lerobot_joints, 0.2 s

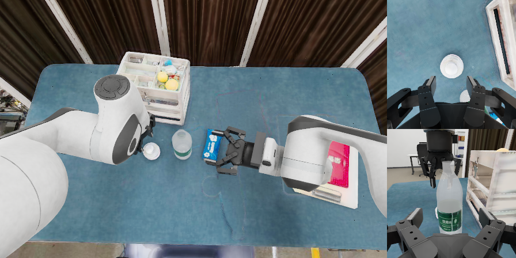R joints -56 33 55 -141 82 127 155, 464 -36 160, 19 96 -19, 98 -19 0, 85. L joints -20 4 11 -142 -2 145 -120, 471 176 136, 0 0 -100, 92 -39 0, 48. Camera 237 -5 864, 37 3 -93, 9 -100 0
{"right_j1.pos": -55.9, "right_j2.pos": 32.5, "right_j3.pos": 54.8, "right_j4.pos": -141.2, "right_j5.pos": 82.5, "right_j6.pos": 126.5, "right_j7.pos": 155.3, "right_grip.pos": 100, "left_j1.pos": -20.1, "left_j2.pos": 4.1, "left_j3.pos": 11.0, "left_j4.pos": -141.6, "left_j5.pos": -1.7, "left_j6.pos": 145.4, "left_j7.pos": -119.7, "left_grip.pos": 57}

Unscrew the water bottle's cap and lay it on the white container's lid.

{"right_j1.pos": -55.9, "right_j2.pos": 32.5, "right_j3.pos": 54.8, "right_j4.pos": -141.2, "right_j5.pos": 82.5, "right_j6.pos": 126.5, "right_j7.pos": 155.3, "right_grip.pos": 100, "left_j1.pos": -20.2, "left_j2.pos": 4.7, "left_j3.pos": 11.1, "left_j4.pos": -141.6, "left_j5.pos": -1.5, "left_j6.pos": 146.1, "left_j7.pos": -120.0, "left_grip.pos": 57}
